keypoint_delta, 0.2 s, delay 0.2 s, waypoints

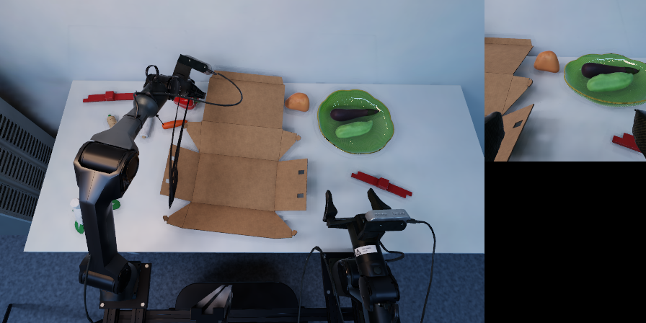R 284 697 186, -5 25 97, 100 0 5, 100. L -154 778 562, 15 80 58, -92 -10 38, 0. Camera 863, 2 93 36, 100 -2 0

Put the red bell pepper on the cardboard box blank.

L485502484494508489494507490
